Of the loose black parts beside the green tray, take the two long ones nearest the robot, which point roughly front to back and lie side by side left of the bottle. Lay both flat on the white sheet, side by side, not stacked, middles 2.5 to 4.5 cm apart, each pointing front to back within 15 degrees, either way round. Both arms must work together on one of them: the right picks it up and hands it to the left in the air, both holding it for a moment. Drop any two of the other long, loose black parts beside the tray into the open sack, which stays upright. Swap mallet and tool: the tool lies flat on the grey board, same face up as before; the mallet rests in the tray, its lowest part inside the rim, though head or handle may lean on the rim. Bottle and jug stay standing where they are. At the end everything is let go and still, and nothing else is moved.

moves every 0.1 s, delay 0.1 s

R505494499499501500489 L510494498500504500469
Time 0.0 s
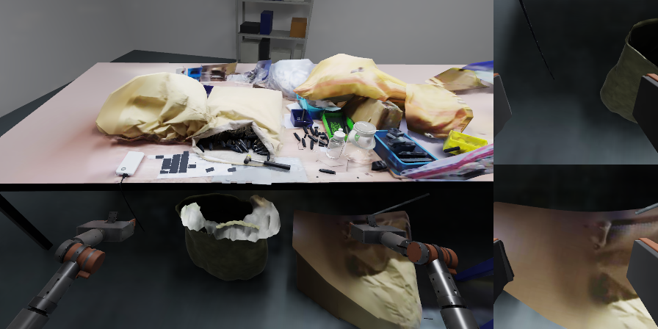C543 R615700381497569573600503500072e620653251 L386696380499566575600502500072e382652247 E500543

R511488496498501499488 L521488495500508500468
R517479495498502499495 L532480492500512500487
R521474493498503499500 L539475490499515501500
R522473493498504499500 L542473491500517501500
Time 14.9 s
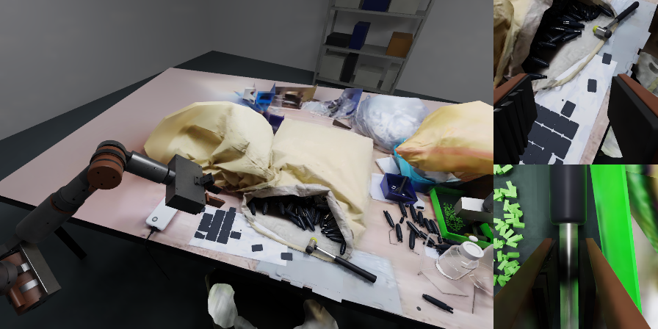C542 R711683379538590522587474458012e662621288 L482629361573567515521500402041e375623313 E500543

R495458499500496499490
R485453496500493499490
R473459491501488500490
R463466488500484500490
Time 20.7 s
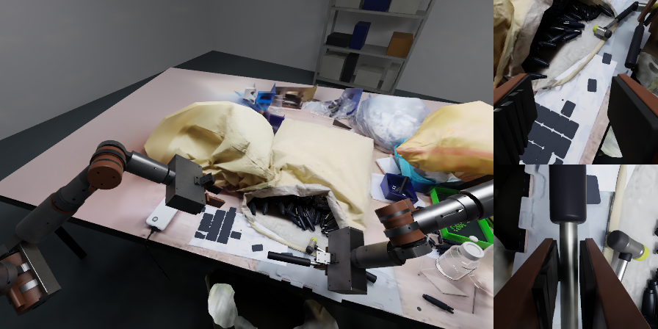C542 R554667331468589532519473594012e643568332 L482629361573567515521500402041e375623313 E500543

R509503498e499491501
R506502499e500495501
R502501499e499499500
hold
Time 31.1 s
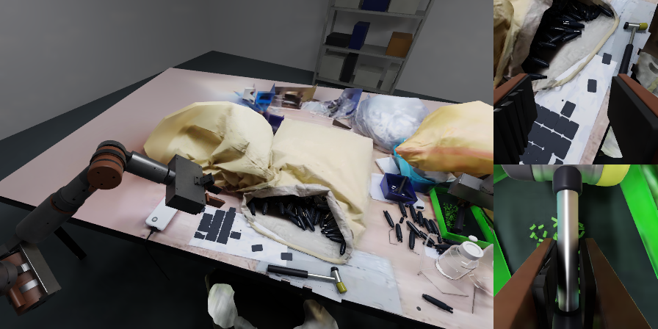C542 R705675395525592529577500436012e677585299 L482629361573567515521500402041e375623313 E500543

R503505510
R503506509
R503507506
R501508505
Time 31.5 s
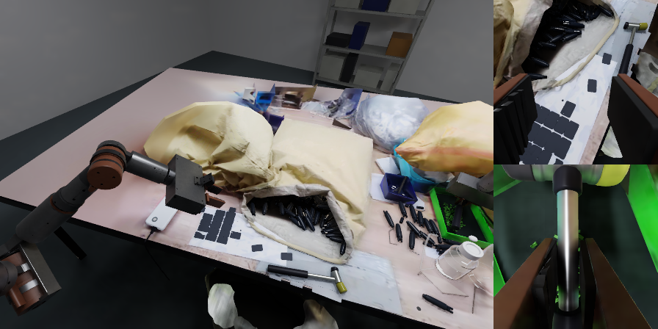C542 R707678398524592530577500436012e673588303 L482629361573567515521500402041e375623313 E500543

R500510501
R499512499
R500511498
R500508499
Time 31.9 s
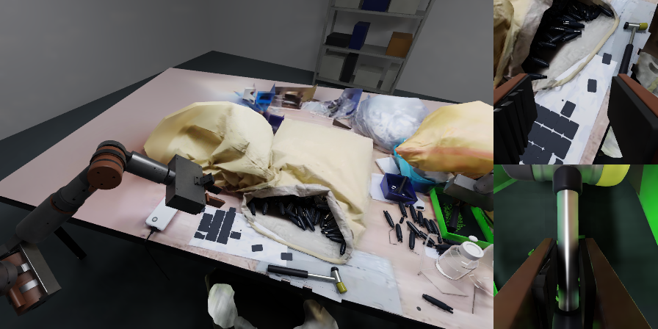C542 R707681399525592530577501436012e671590305 L482629361573567515521500402041e375623313 E500543

R500506499
R500504500
R500502500499500500526
R500501500500500500526
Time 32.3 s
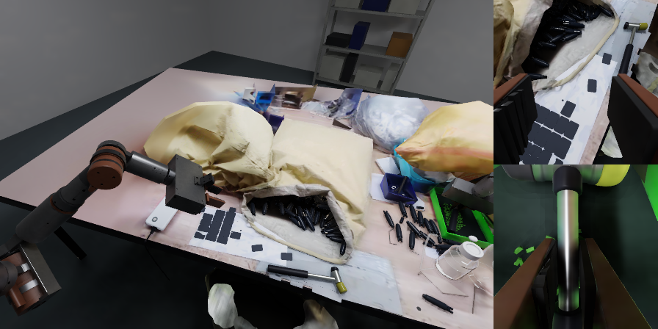C542 R707684398525592529577500436023e670591305 L482629361573567515521500402041e375623313 E500543

R500499501500500500513
hold
hold
hold
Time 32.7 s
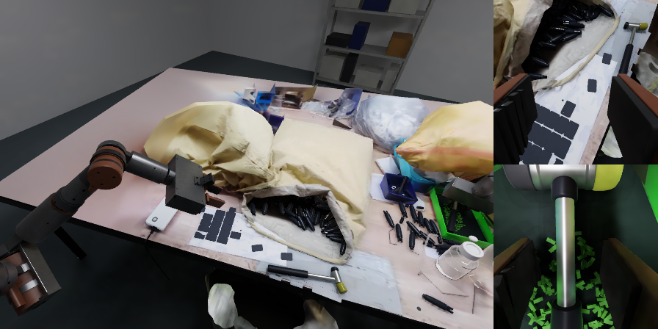C542 R707684398525592529577500436037e670591306 L482629361573567515521500402041e375623313 E500543

R500488499
R501475497
R489467498503498499491
R476465499505495497491
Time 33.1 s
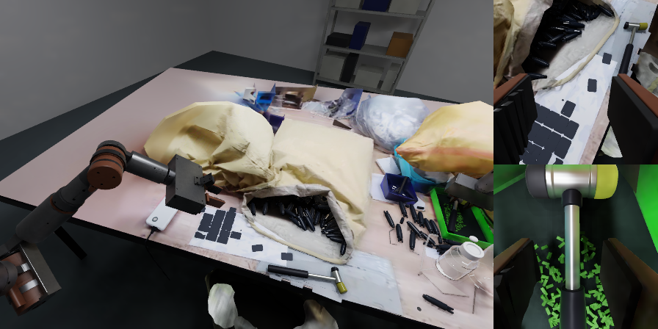C542 R702672399524591534578502438031e676585301 L482629361573567515521500402041e375623313 E500543

R469468498505492495500
R465470500506492495500
R463470500506492496500
R463469500506492496500
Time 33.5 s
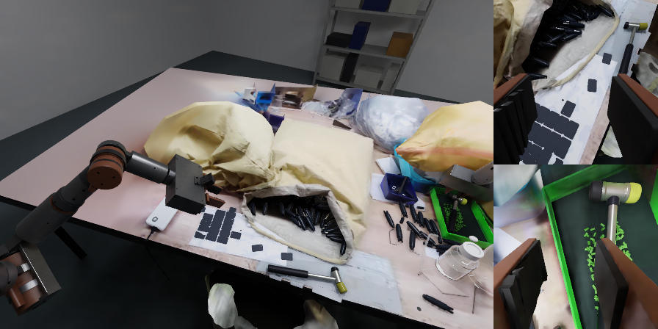C542 R689661399525587543584503446030e683578294 L482629361573567515521500402041e375623313 E500543

R463469501507492495500
R462469501507492495500
R463470501506492496500
R465472501506492496500
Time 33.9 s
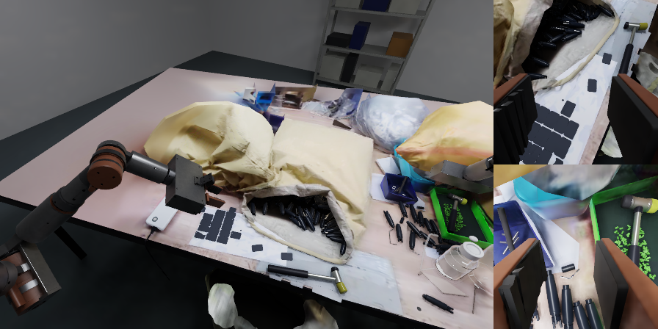C542 R673649398525581554590502456030e686572291 L482629361573567515521500402041e375623313 E500543

R480484501504496498500
R495495500
R501500500
hold
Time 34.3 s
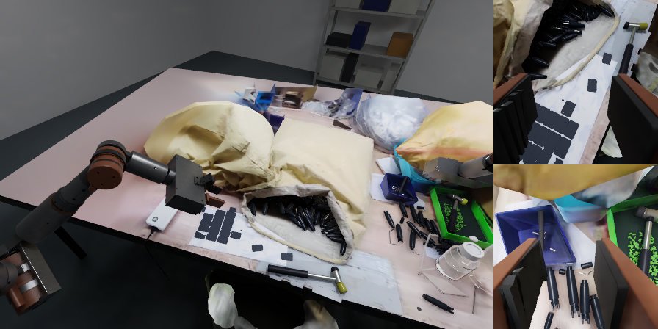C542 R667645398524578557591502459030e686571290 L482629361573567515521500402041e375623313 E500543

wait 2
R490510492498499500500e499504501
R465537470494497501500e497513501
R440562444490495503500e496521500
R429570426488494504500e495526498
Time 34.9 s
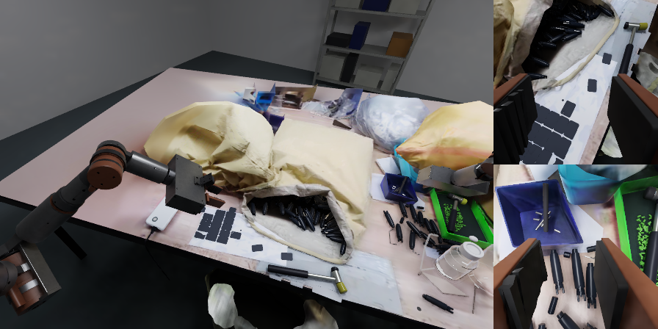C542 R655658387521583552593500462030e686575290 L482629361573567515521500402041e375623313 E500543

R437558426490494504500e495525497
R458536447493496503500e497517496
R484515477497499501500e498508499
R497503496
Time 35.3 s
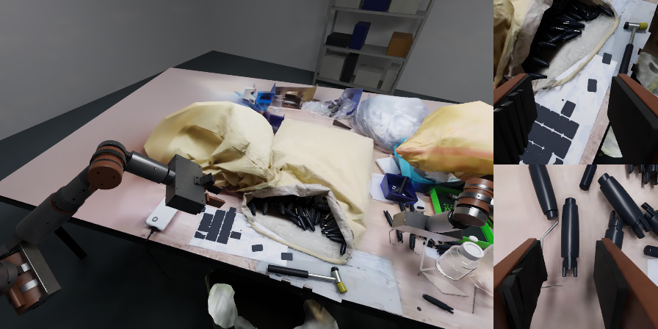C542 R636675364515589544594500467030e684582289 L482629361573567515521500402041e375623313 E500543

hold
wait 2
R500506503
R501511505
R501511504
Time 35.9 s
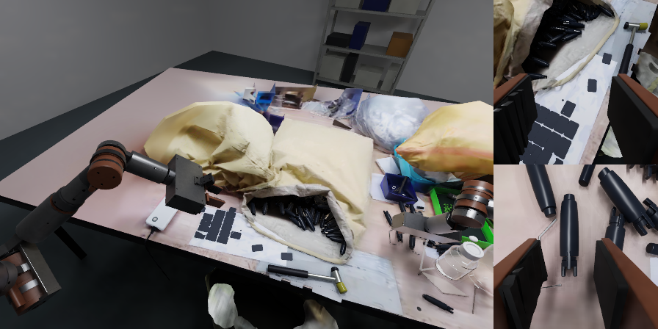C542 R637676366515588544594500467030e683584289 L482629361573567515521500402041e375623313 E500543

R501509504
R501509504
R501510503
R501510501
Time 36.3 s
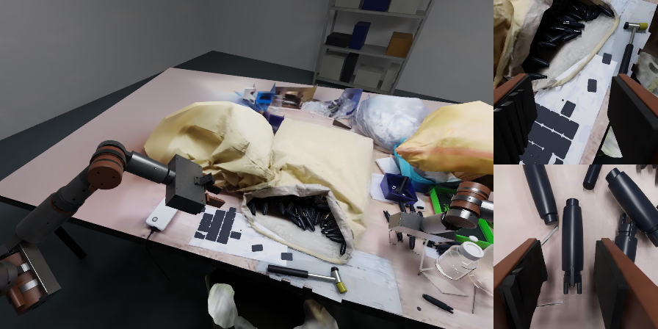C542 R637680368515588545594500467030e682586290 L482629361573567515521500402041e375623313 E500543

R500510500
R500509500
R500508500
R500506500
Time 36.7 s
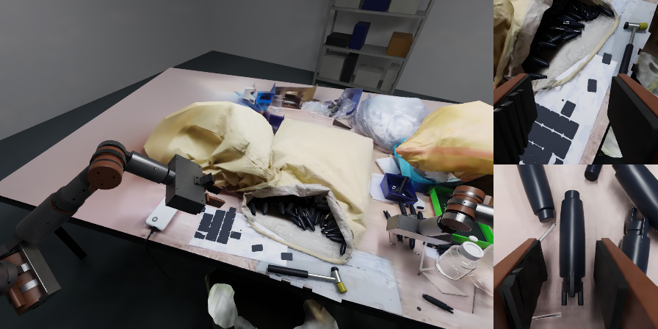C542 R637684368515588545594500467030e681588290 L482629361573567515521500402041e375623313 E500543

R500504500
R500502499500500500471
R500501499500500500471
R500500500500500500484
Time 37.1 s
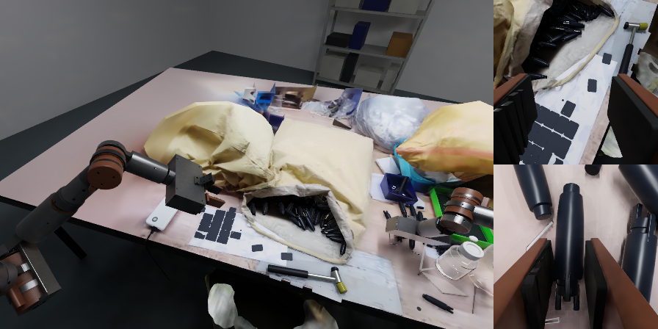C542 R637685368515588545594500467018e681588290 L482629361573567515521500402041e375623313 E500543

R500500500500500500484
R500500500500500500484
R501484502
R502469503
R499456505500498500490
R495448505499497500490
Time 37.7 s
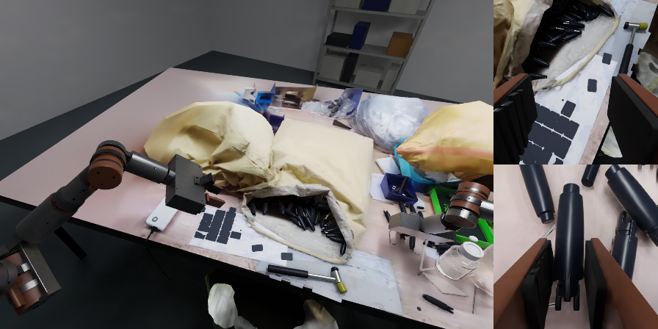C542 R637675367515589543595500468018e682584291 L482629361573567515521500402041e375623313 E500543

R480452510498491500490
R466458515497485500490
R461461517496484501490
R462460517496484501490
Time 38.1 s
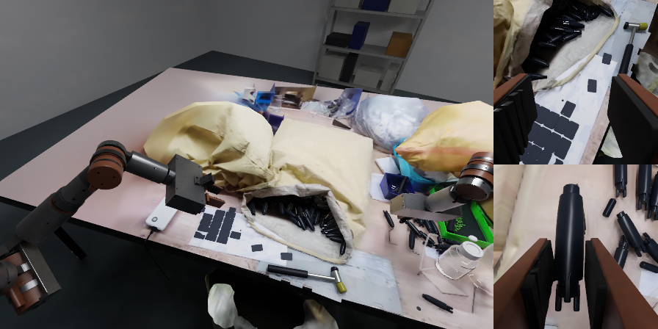C542 R626657371507591540599498487018e681580296 L482629361573567515521500402041e375623313 E500543

R463460517497484501490
R463460517497483501490
R462460517496483500490
R461460517496484500490
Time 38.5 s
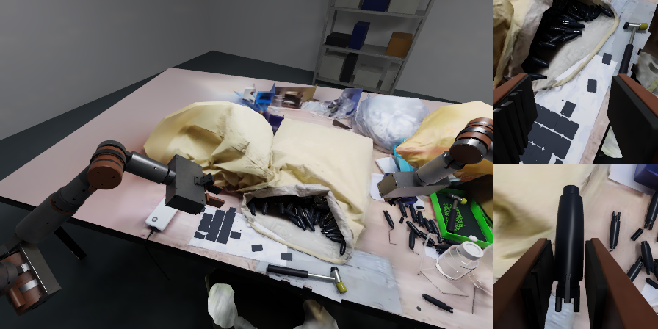C542 R611641377498594534599497512018e673580306 L482629361573567515521500402041e375623313 E500543

R460459517496483501490
R461459516496483501490e471491532
R463461515497484501490
R465463514497485501490
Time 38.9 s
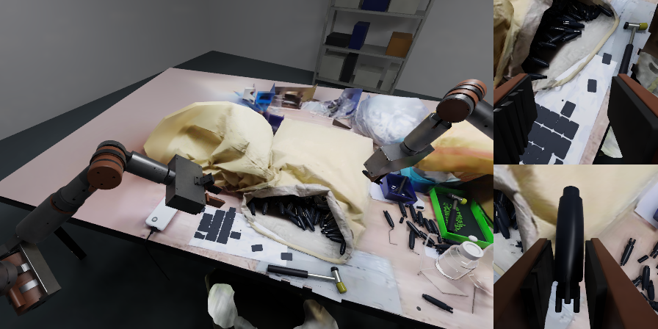C542 R595624384490596527593499537018e662578319 L482629361573567515521500402041e375623313 E500543

R480479508498492500490
R493493503
hold
hold
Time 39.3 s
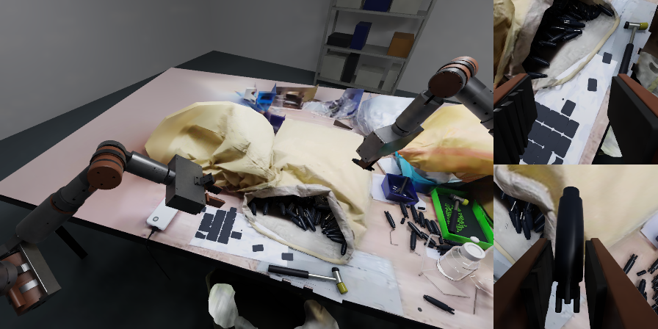C542 R590618386488596525590500544018e656576324 L482629361573567515521500402041e375623313 E500543

hold
R497502500500499501490e499502500
R489507500500494501490e495505502
R478515499499489500490e489509505
R467522498498484501490e482513508
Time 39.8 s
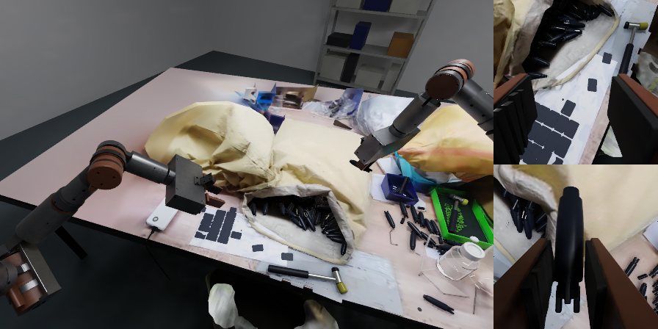C542 R586621386485596523586501551018e653578325 L482629361573567515521500402041e375623313 E500543

R458527496498480502490e478517509
R451532493499477503490e474520509
R444535489499474503490e471522508
R441537485499473503490e467524508
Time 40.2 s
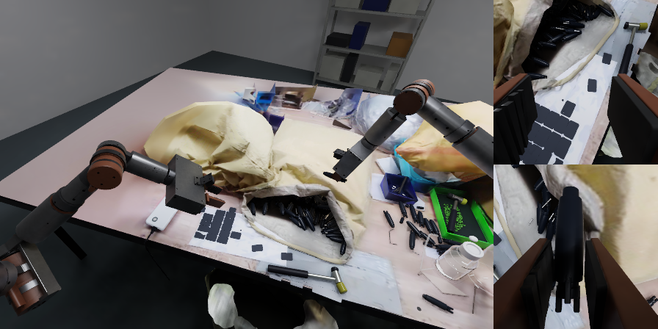C542 R565634383475596515563504577018e643586328 L482629361573567515521500402041e375623313 E500543

R437538481500472505490e465525505
R436538478500471506490e465526503
R438537474501472506490e463525501
R440534472502474506490e465524499
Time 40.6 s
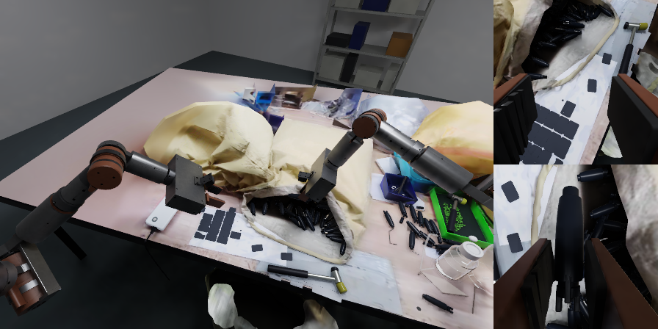C542 R539649375464593503524506597018e629596330 L482629361573567515521500402041e375623313 E500543

R444530471502476506490e466521498
R449526472502478506490e469519496
R456522474503481505490e472516495
R464517477502485505490e478513495
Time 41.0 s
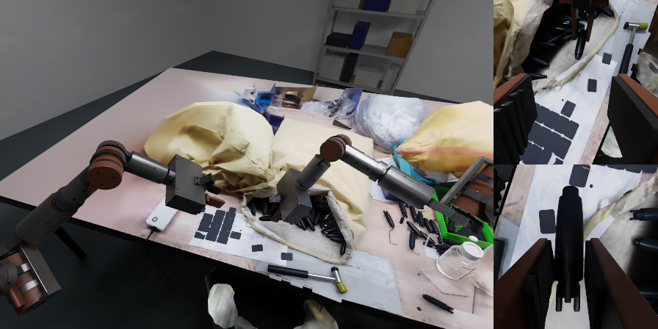C542 R517660363456590494491502600018e616603329 L482629361573567515521500402041e375623313 E500543

R473512482501489504490e484509496
R485507489501494502490e491505498
R494503496e496502499
hold
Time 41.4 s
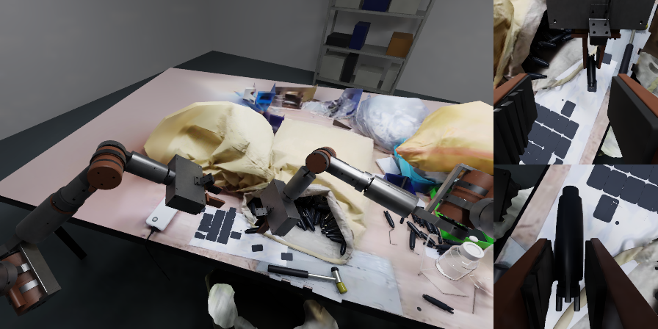C542 R510664358454588490480500598018e611606327 L482629361573567515521500402041e375623313 E500543

hold
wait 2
L504506500e499498502
L515520500e496496503
L524538497500499501500e494494505
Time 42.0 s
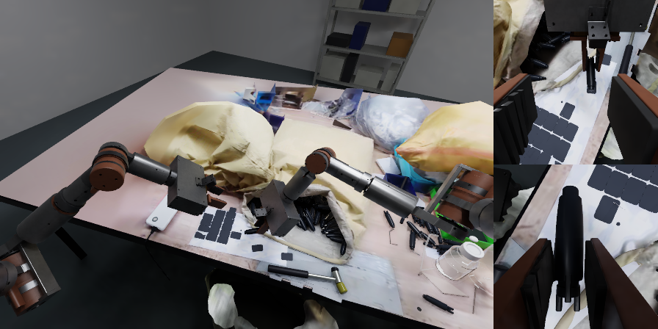C542 R510664358454588490480500598018e611607327 L486632361574566515520500402041e374622314 E500543

L526552491e491493506
L522558486e490493505
L514553484500502501500e492494504
L506536488e494496502
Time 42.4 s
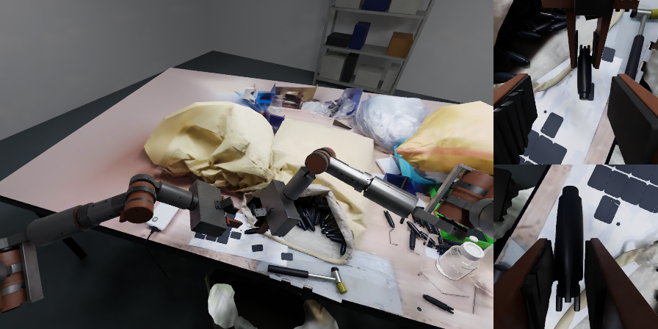C542 R510664358454588490480500598018e611607327 L495654356573566515521500402041e372620315 E500543

L501515495e498499501
L500503499
hold
hold
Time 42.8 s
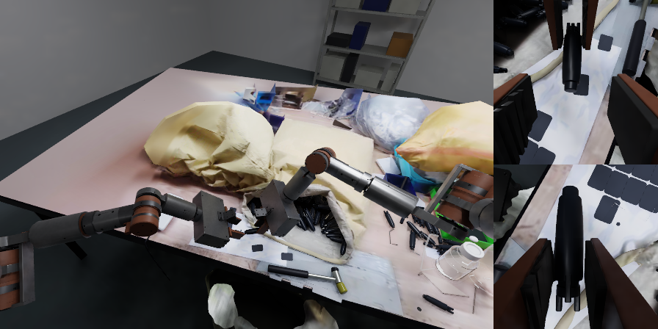C542 R510664358454588490480500598018e611607327 L496658355573567515520500402041e371620315 E500543

hold
R501500499 L505502501500500500495
L509505502500500500495
L509506502e517516489
L508506502e518519485
L508507500499501499500
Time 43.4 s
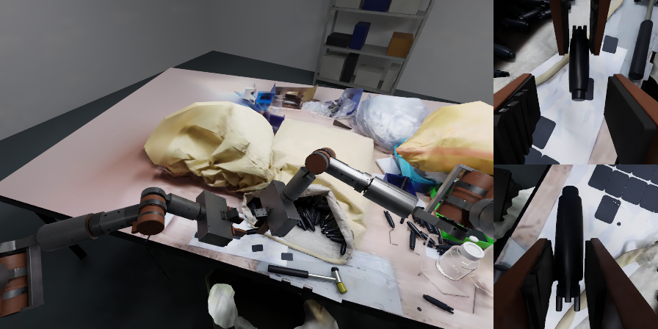C542 R510664358454588490480500598018e611607327 L499661356573567515520500402037e376623313 E500543

L507506501
L507506502e515511491
L507506502e517514488
L507505500
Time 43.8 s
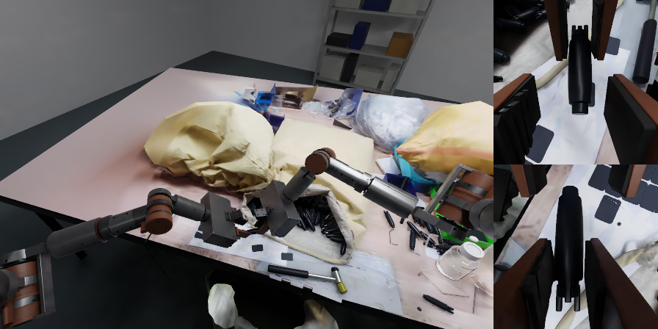C542 R510664358454588490480500598018e611607327 L501663357573567514519500402037e380627311 E500543

L506504501
L504503501
L502503500e509507493
L501501500500500500463e507506493
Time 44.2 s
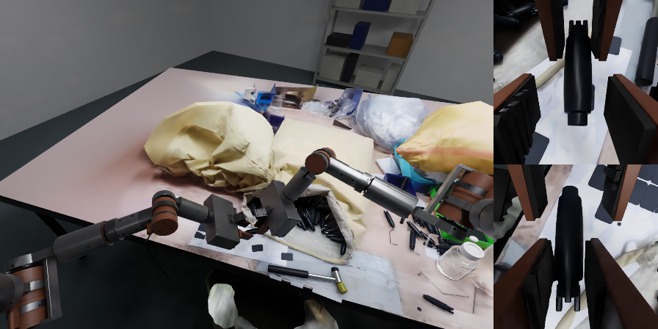C542 R510664358454588490480500598018e611607327 L503664358573567514519500402037e383629309 E500543

L501500499499500500463
L500500500500500500484
L500500500500500500484
L500501500500500500484
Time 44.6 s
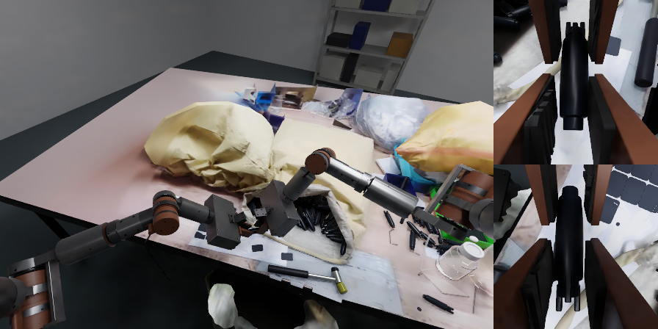C542 R510664358454588491481500598018e611607327 L503665357573567514519500402017e384630308 E500543

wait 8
R500500500500500500518
R500500500500500500518
R500500500500500500509
hold
hold
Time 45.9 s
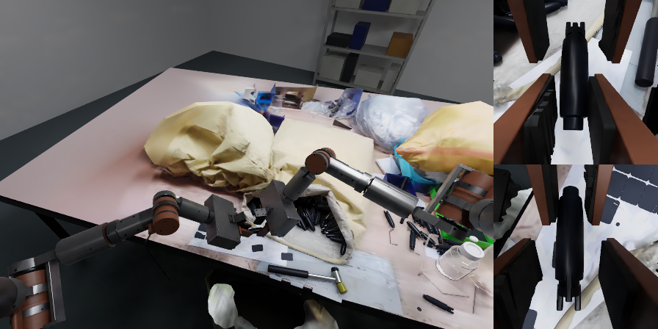C542 R510664358453588491480500598036e611607327 L503665357573567514519500402017e384630307 E500543

hold
R502497501 L500505499
R504495502 L500511498
R507495503 L496512499500492501490
R510495503 L493511501500484500490
R511495503 L494511498500483499490e512528458
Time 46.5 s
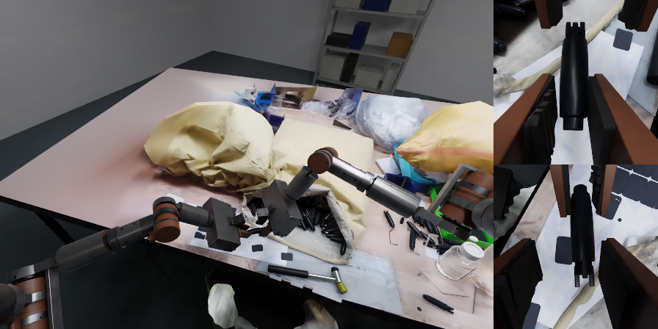C542 R513663358454588490480501598036e613606327 L501669358571567523531501405017e385635301 E500543

R510495502 L494512498500482500490e517526457
R510497502499506499500 L494511498499482500490
R511500502499512498500 L494511497499482500490
R512499501499514497500 L494511498500482499490
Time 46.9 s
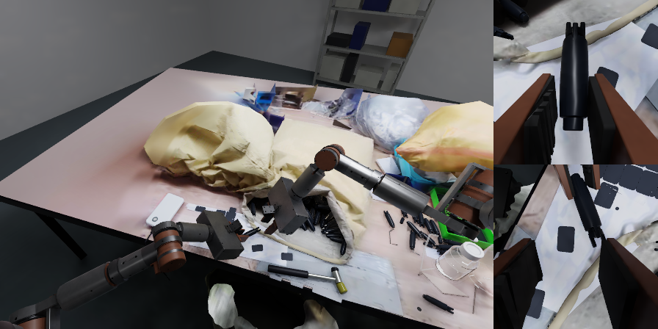C542 R517661359454589493489502599036e618606327 L498674358561567541555501417017e392644284 E500543

R512498501498514497500 L493512497500482499490
R511498502499514497500 L493512497499482500490
R511497502499514497500 L495510497499482500490
R511496503499513497500 L496509498500482500490e518502479
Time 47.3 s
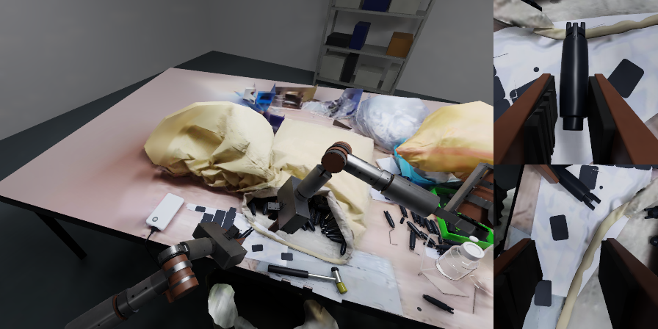C542 R522660360457590501511504599036e621605327 L495678358548567557576501435017e402649269 E500543

R511495504498513497500 L497509497499482500490e514500487
R510495504498514497500 L499509499500483500490
R509495505499514497500 L501509499500482499490
R510496504499513497500 L501509498500490500490e506498504
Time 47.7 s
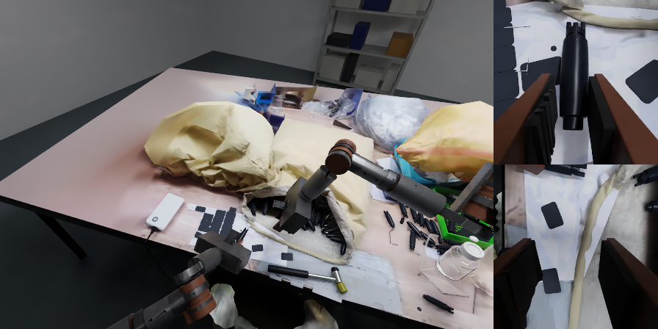C542 R526659361463593506532507595036e623604327 L494682358531567568591500458017e409649263 E500543

R510496503499513497500 L503507499e488500520
R508497502499511498500 L499504502
R506498502499508499500 L499503501
R503500501500504499500 L499503500500500500514e494500509
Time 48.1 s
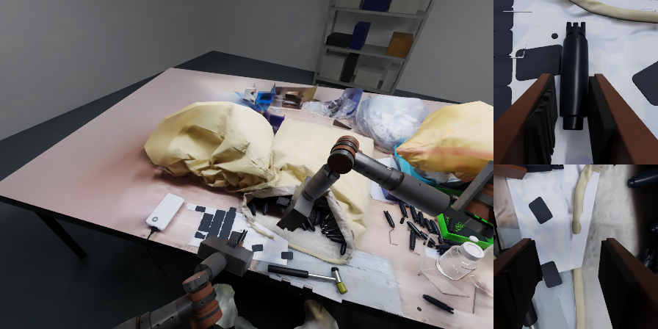C542 R530658362467594510547507588036e624604327 L494684357529567568592500460017e409649265 E500543

L500501500500500500508e495499509
hold
hold
hold
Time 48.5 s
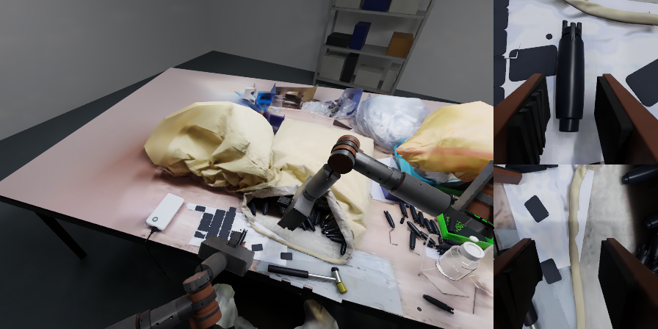C542 R530658362468594511548506587036e625603327 L495684357530567568592500460025e408648266 E500543

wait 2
R506494500499502499500 L501493500
R512489500499505499500 L503485500
R519483501500508499500 L494480503500505500500
R524479501499509498500 L483477506500510500500e466500523
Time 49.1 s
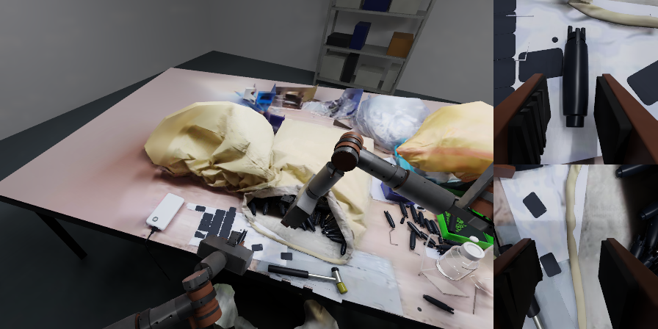C542 R536653362471595512556507583036e628601328 L493678357533567566589500455025e402648271 E500543

R527476502499510498500 L473476509500514500511e451497530
R528475502499511498500 L471473510501518500511
R529475502499511497495 L469471510501519500510
R529475502500511497495 L470470510500519500507
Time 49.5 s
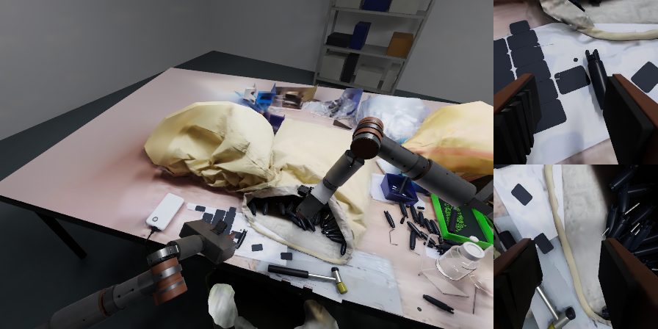C542 R547644362476596514567506574033e634596328 L483669360548567556577500436041e385644281 E500543

R528475502500511498500 L470471511500518500509e446475536
R527476502499511498500 L469472511501518500507e446469535
R523479502499509498500 L473477509501515500507
R520482502500508499500 L477480508501512501505
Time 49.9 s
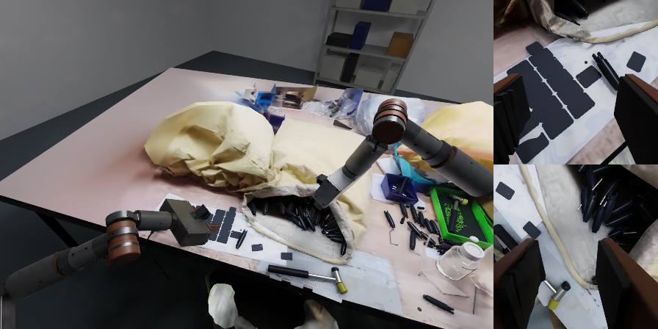C542 R558634363482597516578504562032e639590329 L471658364561567542557500418053e365635294 E500543

R511490501500504499500 L488488505501506500500
R503497501 L496496503
hold
hold
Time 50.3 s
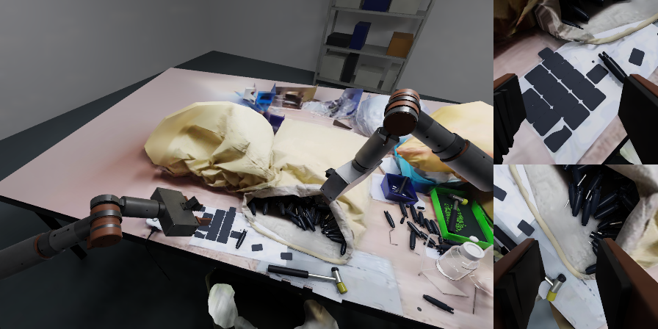C542 R561631364483597517581503559032e643589328 L468654365563567540553501415054e357629299 E500543

hold
R508507503499505500500e505504496
R532526511495518500500e517512487
R566550517492534498500e531519474
R599568515490545494500e542522463
R623574505490550490500e546519456
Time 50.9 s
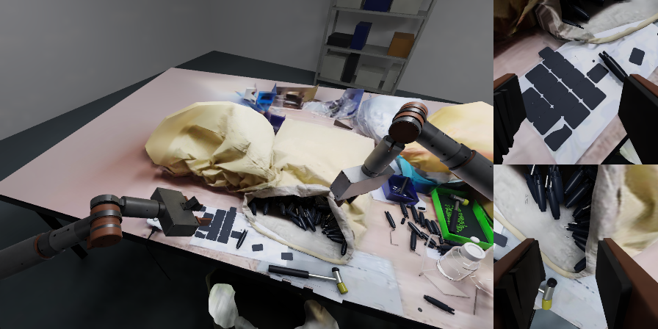C542 R585649370493599513598504518032e652593319 L468654365563567540553501415054e357629299 E500543

R635571492492550487500e545512454
R631558481494544485500e540504458
R609540477496534486500e531498467
R569522482498520491500e519497479
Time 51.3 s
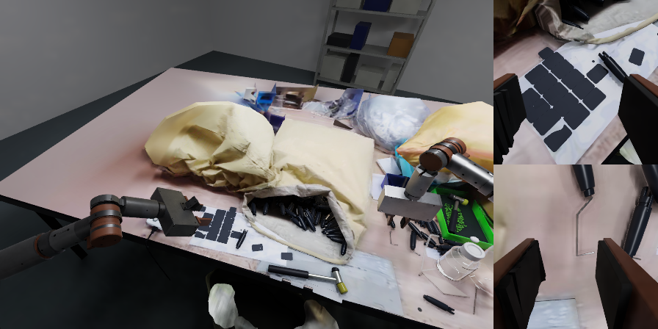C542 R637673366518598501588485454032e668597304 L468654365563567539553501415054e357629299 E500543

R528508491499507496500e507499492
R506502498
hold
hold
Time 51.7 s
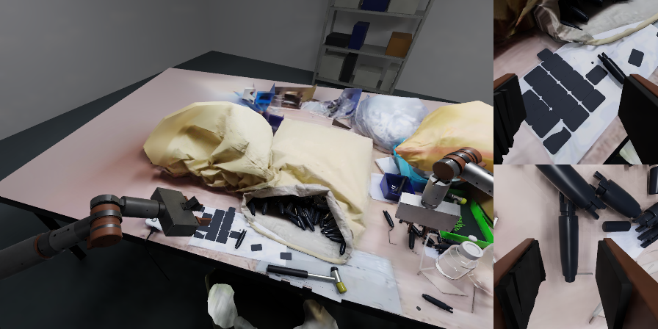C542 R645675364521598499584481449032e671597300 L468654365563567540553501415054e357629299 E500543

hold
hold
R500506498
R501511497
R501509497
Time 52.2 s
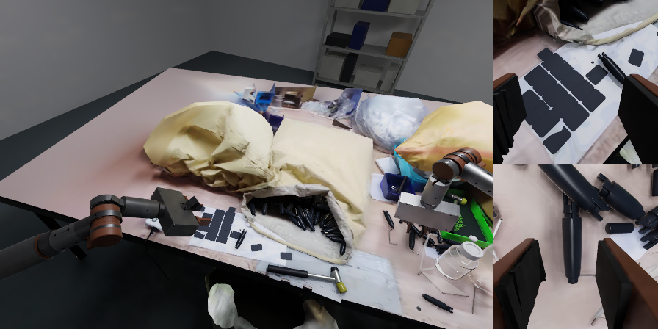C542 R644677364521598499584481449032e671597300 L468654365563567540553501415054e357629299 E500543

R501507498
R500508498
R501509498
R501509498
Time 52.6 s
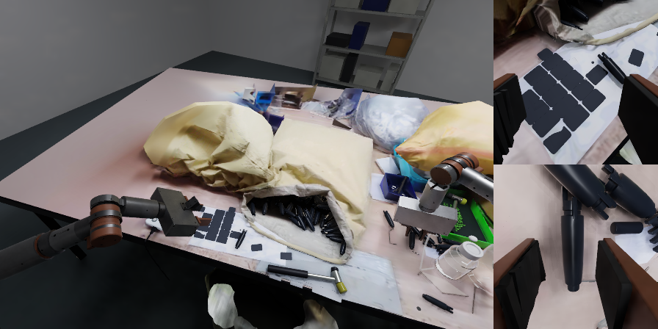C542 R645680363521598499584481449032e671599299 L468654365563567540553501415054e357629299 E500543

R501509498
R501509498
R501508499
R501507499
